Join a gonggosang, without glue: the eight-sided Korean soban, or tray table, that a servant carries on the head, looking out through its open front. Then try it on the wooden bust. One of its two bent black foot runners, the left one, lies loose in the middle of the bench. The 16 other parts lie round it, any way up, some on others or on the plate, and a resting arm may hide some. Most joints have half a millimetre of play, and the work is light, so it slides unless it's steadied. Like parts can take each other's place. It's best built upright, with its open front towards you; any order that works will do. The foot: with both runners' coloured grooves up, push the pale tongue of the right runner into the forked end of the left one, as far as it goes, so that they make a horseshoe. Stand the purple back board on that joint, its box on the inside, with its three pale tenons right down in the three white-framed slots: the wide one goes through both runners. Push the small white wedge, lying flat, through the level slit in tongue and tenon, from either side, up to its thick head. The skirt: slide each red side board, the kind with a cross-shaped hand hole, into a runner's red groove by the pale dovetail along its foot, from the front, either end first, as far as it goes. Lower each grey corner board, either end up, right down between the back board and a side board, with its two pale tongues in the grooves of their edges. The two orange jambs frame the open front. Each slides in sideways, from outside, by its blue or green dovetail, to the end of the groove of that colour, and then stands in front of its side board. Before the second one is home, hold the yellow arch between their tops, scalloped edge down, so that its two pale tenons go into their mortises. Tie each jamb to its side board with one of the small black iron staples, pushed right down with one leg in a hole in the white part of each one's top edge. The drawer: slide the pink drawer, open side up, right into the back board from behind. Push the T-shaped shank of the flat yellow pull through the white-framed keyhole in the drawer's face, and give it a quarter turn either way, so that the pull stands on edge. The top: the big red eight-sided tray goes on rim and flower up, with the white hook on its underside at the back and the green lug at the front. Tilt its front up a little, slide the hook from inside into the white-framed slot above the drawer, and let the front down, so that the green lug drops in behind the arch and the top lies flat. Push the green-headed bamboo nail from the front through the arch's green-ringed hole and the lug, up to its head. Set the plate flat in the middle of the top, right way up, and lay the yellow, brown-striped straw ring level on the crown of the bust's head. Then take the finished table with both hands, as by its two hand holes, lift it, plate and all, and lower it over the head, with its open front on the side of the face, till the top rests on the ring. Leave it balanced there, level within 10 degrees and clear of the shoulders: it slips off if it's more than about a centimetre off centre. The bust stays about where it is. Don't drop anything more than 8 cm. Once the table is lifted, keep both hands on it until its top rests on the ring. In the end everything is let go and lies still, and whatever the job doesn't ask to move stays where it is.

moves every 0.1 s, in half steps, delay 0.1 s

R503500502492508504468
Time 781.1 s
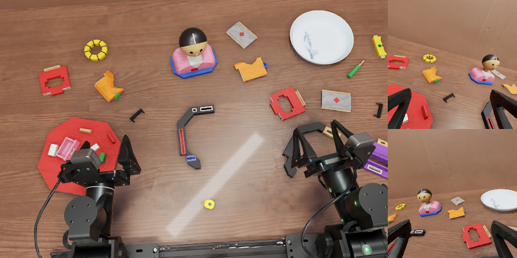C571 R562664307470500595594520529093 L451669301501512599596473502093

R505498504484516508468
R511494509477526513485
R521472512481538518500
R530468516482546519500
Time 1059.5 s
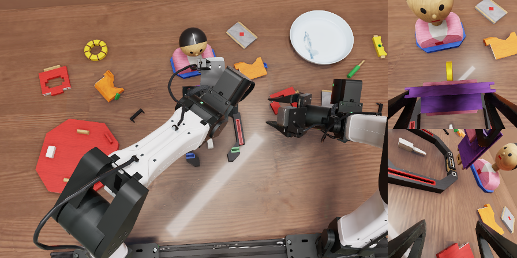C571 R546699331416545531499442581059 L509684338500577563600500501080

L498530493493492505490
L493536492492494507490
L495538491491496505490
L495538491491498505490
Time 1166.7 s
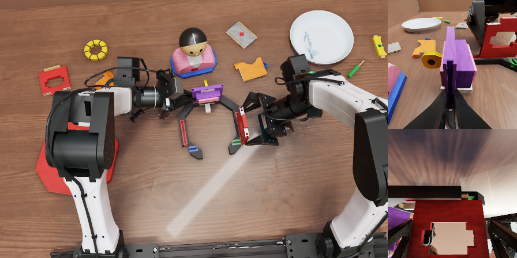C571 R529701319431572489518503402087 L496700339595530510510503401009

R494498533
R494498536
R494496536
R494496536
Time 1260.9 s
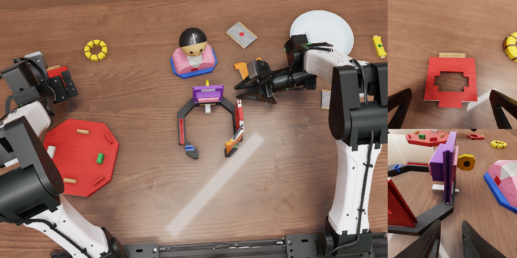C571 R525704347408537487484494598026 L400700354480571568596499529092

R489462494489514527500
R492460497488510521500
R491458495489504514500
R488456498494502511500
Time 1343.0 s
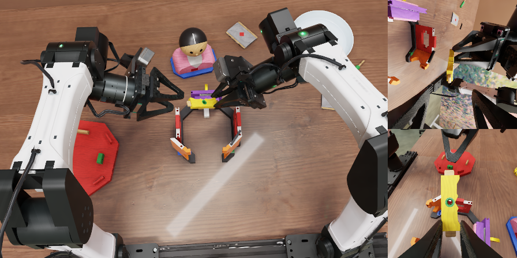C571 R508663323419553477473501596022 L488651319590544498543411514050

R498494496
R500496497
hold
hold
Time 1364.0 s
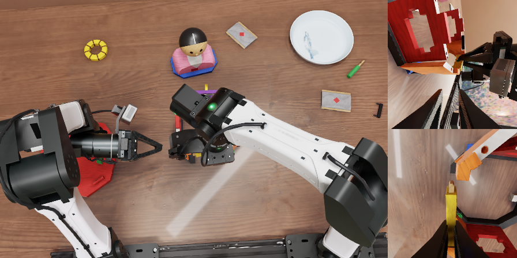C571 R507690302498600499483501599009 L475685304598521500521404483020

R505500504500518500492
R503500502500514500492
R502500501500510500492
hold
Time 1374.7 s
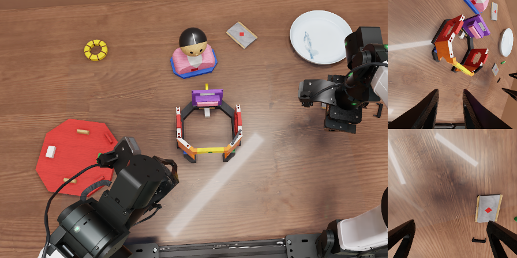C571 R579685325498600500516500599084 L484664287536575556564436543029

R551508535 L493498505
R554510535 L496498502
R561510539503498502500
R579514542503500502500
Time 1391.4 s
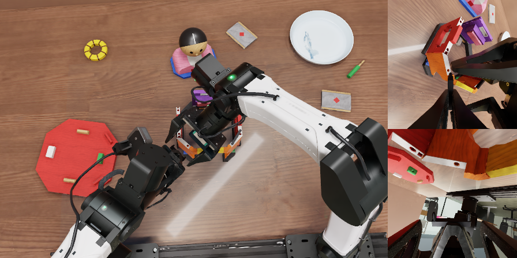C571 R489678297435564459569528433068 L488676297539570560563432538005

hold
R506488512503500502500
R509474525506500505500
R513466526506498505500
R517470526506498505500
R523474523506498505500
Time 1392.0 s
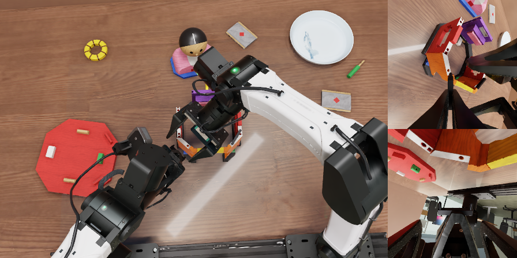C571 R491674299435564459569528433068 L488676297539570560563432538005

R527474524506498505500
R533492519515498507500 L501500506489500507495
R538510513525496507500 L500500510480498512495
R548518497536496513500 L507486523474500517495
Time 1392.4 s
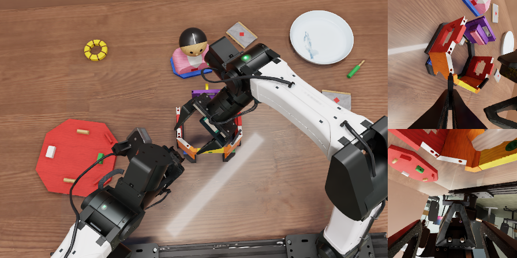C571 R495672303434564461568530433068 L487677297537573558564435541005

R560510486543496516500 L514478531471500520495
R566506481546496519500 L516474541471502520495
R567510477546496519500 L517474546471502520495
R565522467545494520500 L511482550470500525495
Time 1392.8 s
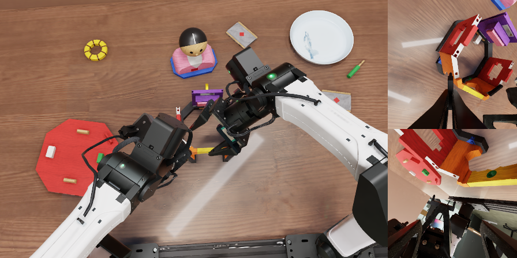C571 R501675302428564473565548441068 L488677300526587542571453553005

R561526462544494522500 L507488552472500526495
R557528461544494522500 L507500549472500526495
R550524463541494520500 L506506541474500523495
R538518469530494514500 L505506532481500518495
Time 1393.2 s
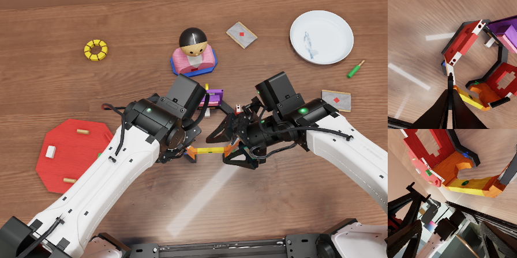C571 R512679298420559489557570457068 L490677308510598519576480561005

R530516472527494514500 L503506525489500514495
R526514477529496515500 L499506520491502511495
R526514474527496514500 L498508516493502512495
R521510476520496511500 L499508514494502511495
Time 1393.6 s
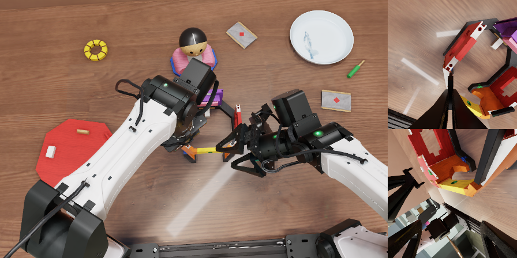C571 R516682296416554497552580470068 L491679311504600509577491563005

R513508480517496508500 L498508512497500508495
R509506482514496508500 L499510507
R508506481512496507500 L499514504498500503495
R509506479511496506500 L500518500495500503495
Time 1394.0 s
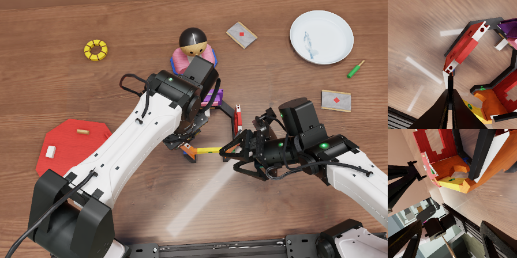C571 R517683294414551500549584477068 L491681311502600506578495563005

R509506482511496506500 L500520497495500503495
R507504485506498505500 L500516497
R507504488505498504500 L500512497
R507502488 L500512497
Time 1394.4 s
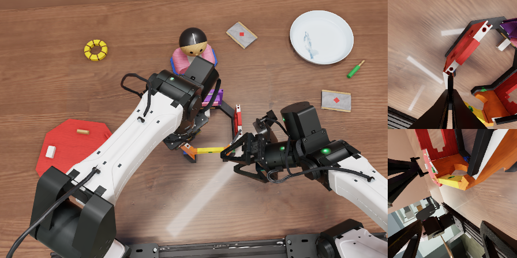C571 R518683293413549501548585479068 L491682311502600505578496563005

R506502489 L500512497
R506504489 L500512497
R505502491 L500510497
R502502494 L500506497
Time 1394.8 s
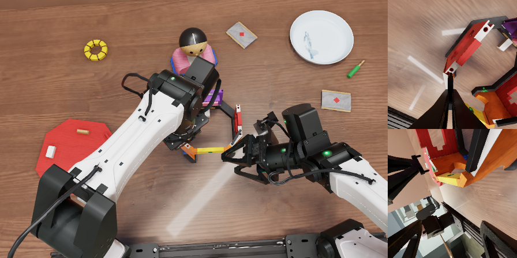C571 R518684292412548501547586480068 L491682311501600504578497563005

L498504499
hold
hold
hold
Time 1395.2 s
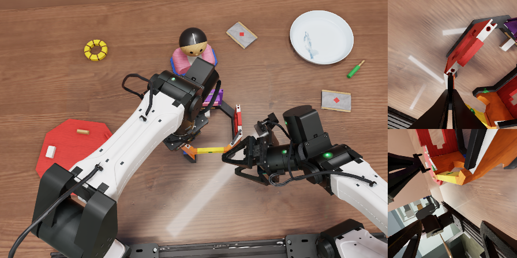C571 R518684292412548501547586481068 L491683311501600503578497563005

hold
L500504500498506499495
L501508498497510498495
L501510498495514496495
L501512498497514495495
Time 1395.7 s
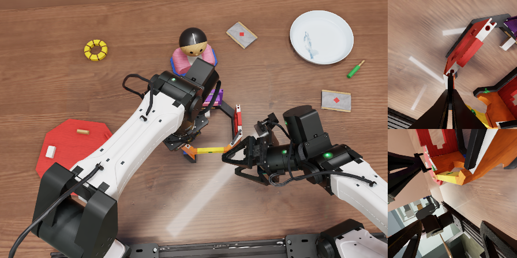C571 R518684292412548501547586481068 L491684311501600503579497561005

L501508498497510495495
L500504497497506498495
hold
hold
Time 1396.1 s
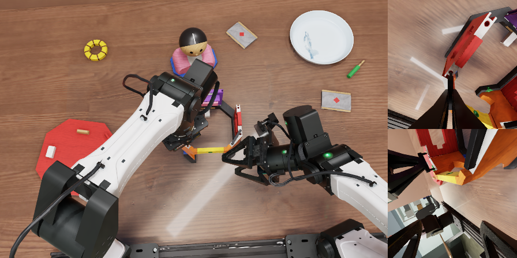C571 R518684292412548501547586481068 L492685311502600502582497557005

hold
L497502500
L499504502
L500506500
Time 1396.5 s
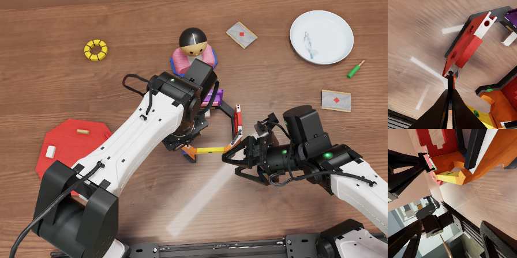C571 R518684292412548501547586481068 L492685311503600502582497557005

L500508500
L500508500
L500508500
L500510500
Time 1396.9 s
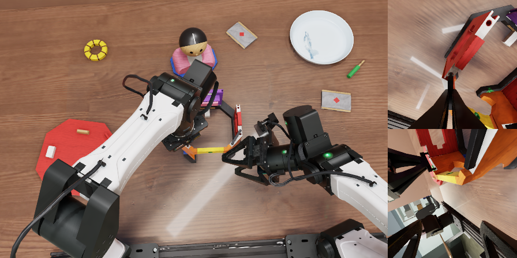C571 R518684292412548501547586481068 L492686311503600501582497557005

L499510502
L499510502
L499510502
L497506500
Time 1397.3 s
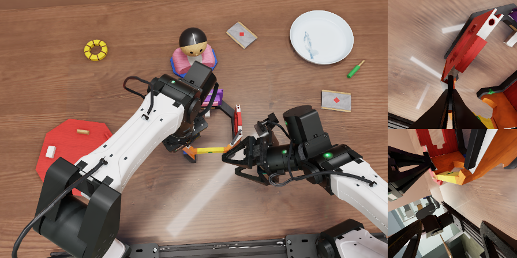C571 R518684292412548501547586481068 L492688311503600501582497557005

L497504500
L498504499
L498504499
L498504499
L498504499
L498504499
L498504499
L502482507505500497514
L507460513509500495512
R505476519512500494525 L507458513509500495509
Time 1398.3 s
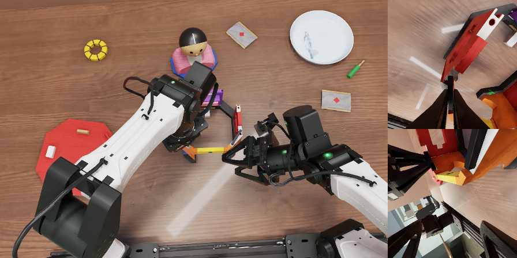C571 R518684292412548501547586481068 L492688311503600501582497557012

R507454539522498489525 L509454515509500495500
R504444549529498490512 L509454515511500493500
R507440577544492486500 L509452515511500493500
R520456585543488478500 L507448513509500495500
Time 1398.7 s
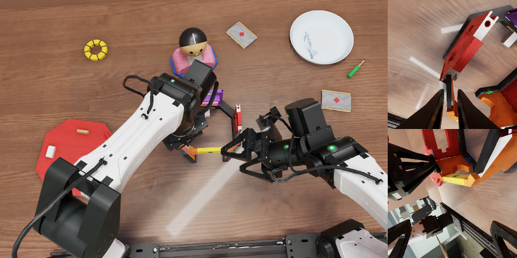C571 R520679294415552503551585485092 L492687311504600502582496557017

R514470572536490483500 L507448513512500494500
R516480576539488483500 L509446515512500494500
R523486580538488481500 L507442513512500494500
R524486588538488481500 L508440512512500494500
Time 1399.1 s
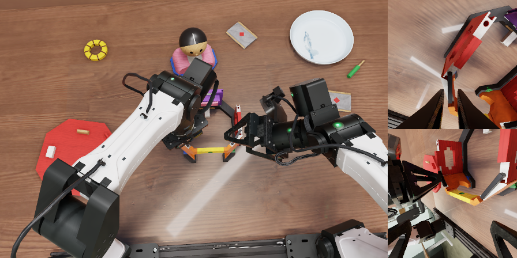C571 R522675304419559507559581499092 L492685311503600501582497557017

R525490591539486483500 L508436512513500493500
R526496592538486481500 L508432509511500493500
R530500598538486481500 L508430509511500493500
R522500571530488485500 L510438513513500493500
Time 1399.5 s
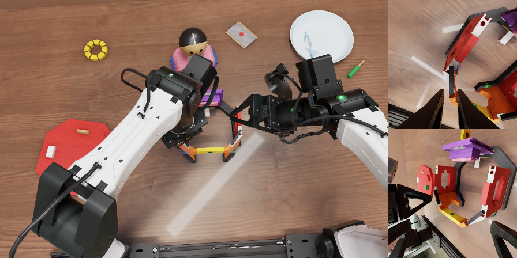C571 R526674317424563513564575515092 L492681311503600501582497557017

R521502573530488485500 L507454511514506488500
R522504581530490485500 L504464508514510486500
R527508598534490483500 L500470503512514484500
R522508581528492487500 L501480498508512486500
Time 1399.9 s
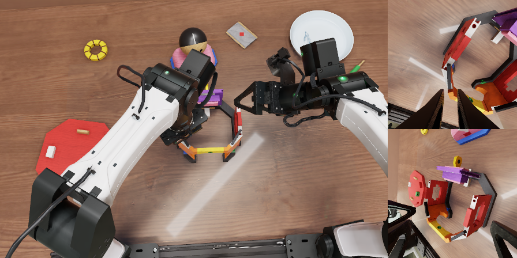C571 R529675326426565517567569526092 L492678312505600503583494555017

R523510580528490484500 L502478501510516485500
R526514587528490484500 L503474510511518480500
R530520600531490484500 L503468512513522477500
R524516576524492486500 L504468508512518482500
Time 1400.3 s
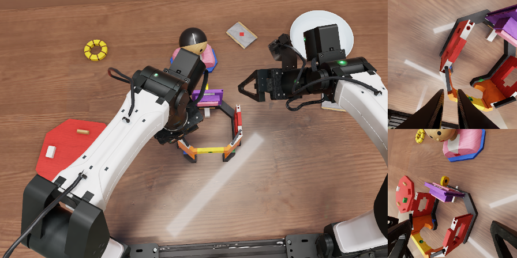C571 R533678339430567524571560538092 L491678313513599505586486549017

R523518574524492486500 L505470507513520480500
R524520583528492484500 L506470512515522478500
R530526598531492484500 L503470515514524476500
R525524571521494486500 L505472509512520482500
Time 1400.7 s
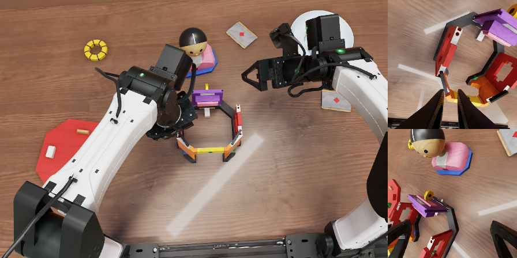C571 R535680348433568529572552546092 L491677315521597508588477542017

R525526571522492485500 L507478511511522480500
R523526580526490483500 L508484516510522477500
R529534595529490482500 L505488522511524476500
R525530571521494483500 L508490512506520482500
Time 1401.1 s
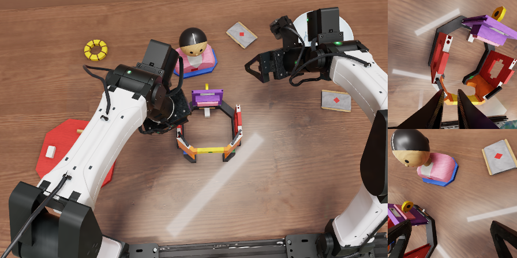C571 R539684358436568535573541554092 L490676318531595509589468533017

R525534568521494483500 L511484519511522480500
R525534578526492483500 L512478530513524477500
R529542589531492481500 L510470542518524474500
R534554586533492478500 L512472546520528472500
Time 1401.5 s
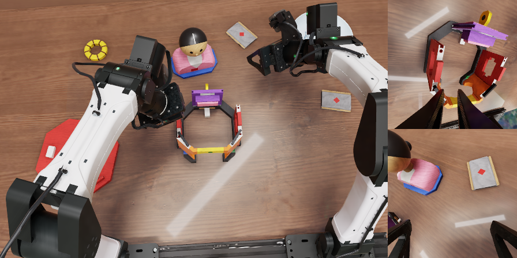C571 R542690370439567542573527562092 L489676321542590510587457523017

R531558583534490476500 L513468551522532469500
R526550570527492478500 L512468546521530471500
R519546556525492479500 L513472548523534467500
R514540550525492481500 L513472551526536464500
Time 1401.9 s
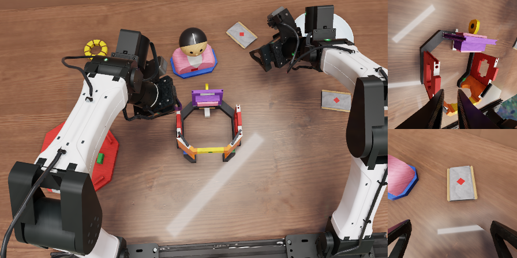C571 R545698380443565550572510569092 L488676326553584508583446511017

R501526534518494487500 L512478553525538461500
R489518517508496493500 L511480547525540459500
R490514510 L512482546526542457500
R497514508 L512484546528542458500
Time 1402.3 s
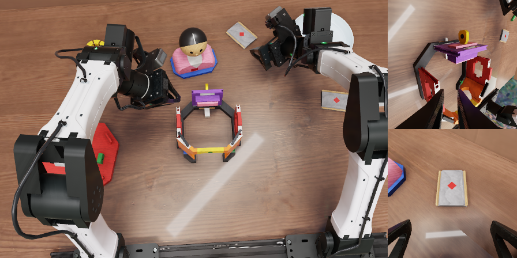C571 R545700384445563555571500571092 L486679333567574503574433496017

R497516508 L514486547532542456500
R496516505 L512488546533540455500
R495516506 L512490540532538456500
R497516508 L510488536532534459500
